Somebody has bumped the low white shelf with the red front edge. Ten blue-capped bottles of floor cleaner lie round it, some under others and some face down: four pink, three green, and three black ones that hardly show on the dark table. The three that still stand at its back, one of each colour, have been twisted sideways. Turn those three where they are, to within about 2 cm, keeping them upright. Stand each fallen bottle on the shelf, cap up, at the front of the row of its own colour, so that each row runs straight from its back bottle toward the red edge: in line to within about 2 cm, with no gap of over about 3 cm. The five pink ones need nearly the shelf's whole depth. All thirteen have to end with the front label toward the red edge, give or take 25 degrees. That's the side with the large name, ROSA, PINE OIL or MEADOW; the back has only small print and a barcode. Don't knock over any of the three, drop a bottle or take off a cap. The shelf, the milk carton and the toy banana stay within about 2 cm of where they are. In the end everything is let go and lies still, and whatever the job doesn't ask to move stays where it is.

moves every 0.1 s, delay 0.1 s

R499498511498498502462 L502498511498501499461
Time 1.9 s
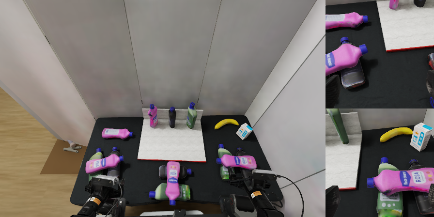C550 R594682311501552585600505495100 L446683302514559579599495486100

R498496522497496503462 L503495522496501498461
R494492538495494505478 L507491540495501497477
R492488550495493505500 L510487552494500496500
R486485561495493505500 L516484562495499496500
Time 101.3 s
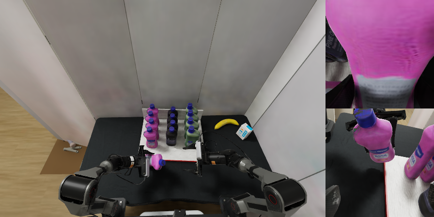C550 R530696329410543512501475597099 L494715333576560524502535406066

R498495501 L570482502492511478490
R498496500 L558477504495508480490
R499498499 L549474506497506481490
L534473507500503485490
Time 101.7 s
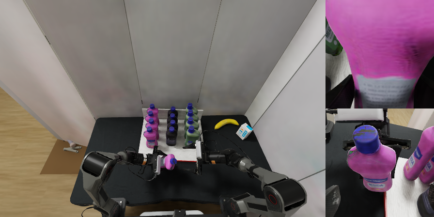C550 R529695330410542512501475597099 L510718332586551509496523403066

L523473506503502488490
L516473506504501490490
L515473507504501490490
L514473507504501490490
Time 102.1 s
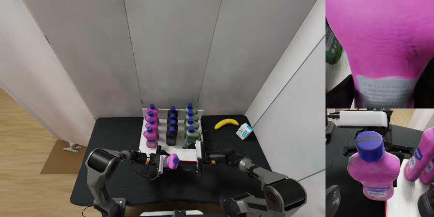C550 R529695330410542512501475597099 L512718332587549508496522403066

L514473506504501490490
L512476505503501492490
L508483503502501494490
L503490502502500497490
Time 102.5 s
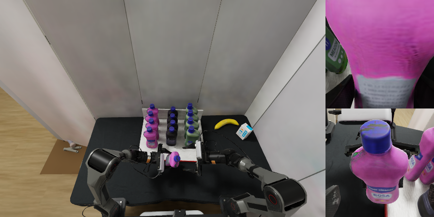C550 R529695330410542512501475597099 L516713334590543508497525403066

L501495501
L500498501
hold
hold
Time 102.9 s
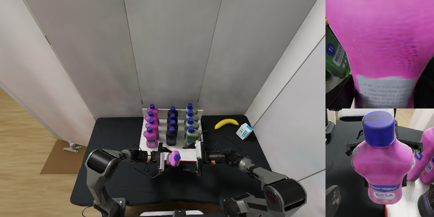C550 R529695330410542512501475597099 L516711334591541509498526403066

hold
R486507502502502501500
R472514503503505501500
R469518505502506500500
R474519507500507499500
R480517507499505499500
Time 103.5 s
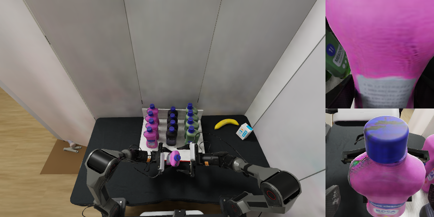C550 R520698330409540515504472596099 L516711334591541509498526404066

R483515507499503498500
R488511506
R492507506
R497504505
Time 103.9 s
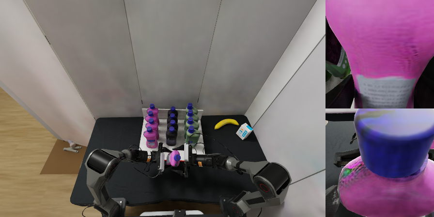C550 R515702331410541516505472596099 L516711334591541509498526404066

R499503503
R500503503500502499460
R500503503500502499460
R501503502500502499460
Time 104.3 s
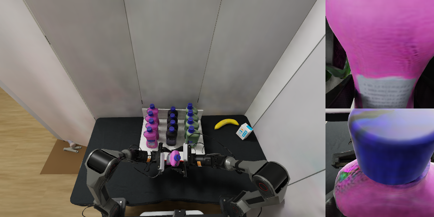C550 R514702332410540517506472596073 L516711334591541509497527404066

R500504500500500499460
R501504500499500499460
R501503500499500500460
R501503500
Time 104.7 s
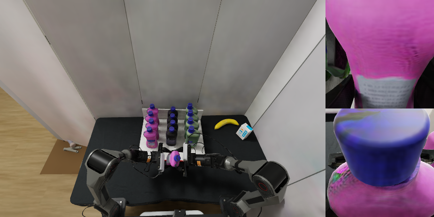C550 R514702332410540518506472596073 L516712334590542509497527404066

R501502499
R501501499 L500499500499500500535
L500500500499500500535
R500498499 L500502500499500500528
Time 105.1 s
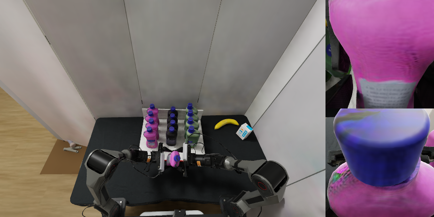C550 R515705331411543517506475597073 L516710335591540510498527404092

R497489501503499503490 L499508498499501502508
R497487502504500503490 L499509497499501503500
R497486503504500504490 L499510497498501503500
R500485503504500504490 L487504496498501503500
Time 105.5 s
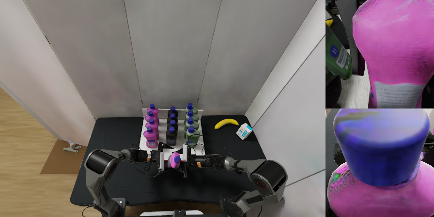C550 R515705331412544516506475597073 L516710335591540510499527404099

R502483502504500504490 L475499496498501503500
R510480499504500504490 L463493495498496503500
R517476496504499504490 L456491494498490504500
R512476496503499505490 L453494498497475506500
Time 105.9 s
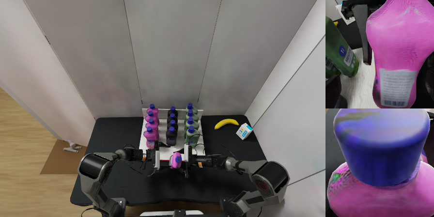C550 R519706331413546518506474596073 L508703335592537515504527404099

R503476498503498506490 L452497502496464507500
R491475503499503504490 L447498509495455507500
R484474507495508502490 L443498514493451506500
R474472515491516500490 L435496514491450504500
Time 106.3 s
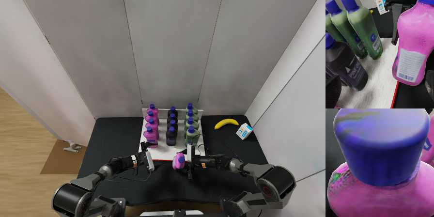C550 R521706330415550519509478597073 L494693336578536552544526414099

R467471521490520499490 L427495514488450503500
R463469525490525500490 L419492511484451502500
R462469526490527501490 L414490507481453501500
R461473525490530501490 L413484503478456500500
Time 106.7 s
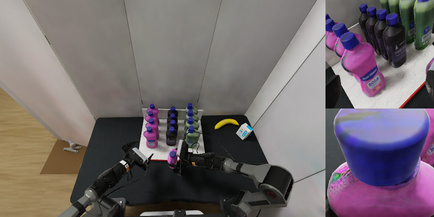C550 R510703336427560532531488594073 L472683340543539582585514449099

R460474524491532501490 L415481497476461499500
R457476523493536503490 L426485491476468500500
R456476523496539505490 L438488487477473500500
R458478523500540507490 L452494487480479501500
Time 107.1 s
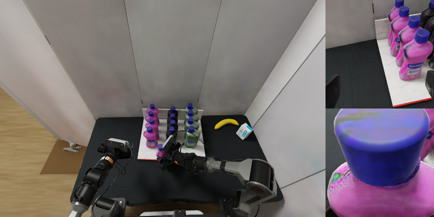C550 R497703342447568550565495576073 L448669340511550586599499488099

R461478522504540508490 L461500488482484502500
R467481521506538509490 L474509491485490503500
R472482520508536509490 L484515493487495504500
R480482519509531508490 L491519495488499504500
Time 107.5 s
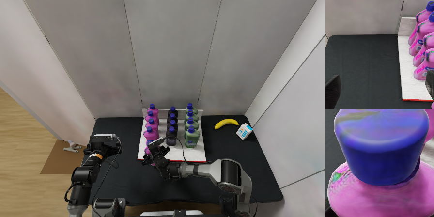C550 R484706347470566569590497543073 L439663337499555583600496503099

R487482517509527508490 L494519496489500504500
R493480514508521507490 L496519497489501504500
R497478511507516506490 L496519497490501504500
R499476508506509505490 L496520497490501504500
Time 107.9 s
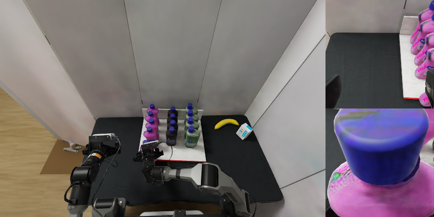C550 R480709350486562577598498520073 L438663337499556583600496505099

R500476506505505505490 L497520497490501504500
R500476505505503504490 L497517497492501503500
R500476505505503504490 L497511498495500502500
R500476505505502504490 L497507498497500502500
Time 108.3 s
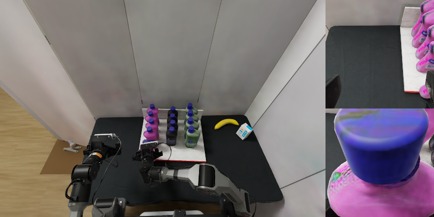C550 R480709350488561578599498517073 L438667337498562578600498504099

R500476504505502504490 L499505499
R499478504504501503490 L500503499
R499480504504501502490
R499484502503500502490
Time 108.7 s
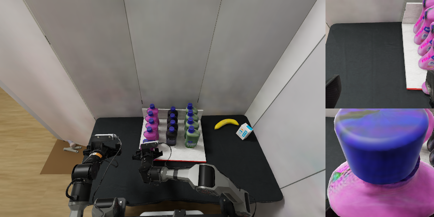C550 R480706351488559580599500515073 L437668336497563578600499504099

R500489501
R500494500
hold
hold
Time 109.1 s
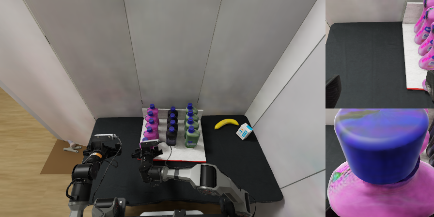C550 R479703351487558581599501515073 L437668336497563577600499504099

R500502500
R500502500
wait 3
R501505506498500500490
R502508512496500500490
R503511517495500500490
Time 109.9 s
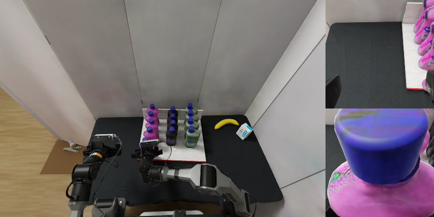C550 R479703352487558580599500516073 L437668336498563577600499504099

R504513520494501500490
R502515515495501500490
R499517507496500500490
R497518502497499500490
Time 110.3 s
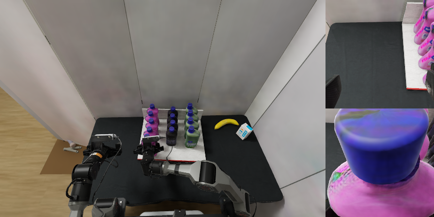C550 R482706358489561578599500514073 L437668336498563577600499504099

R496519499497499501490
R497517499497499501528
R499515500497500500528
R499513500498500500522
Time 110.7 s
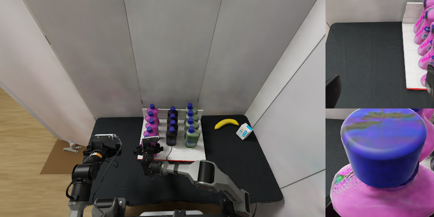C550 R480707358488561578599500515096 L437668336498563577600499504099

R500516499497500500500
R501518499496501499500
R501519498496501499500
R503517487496501499500
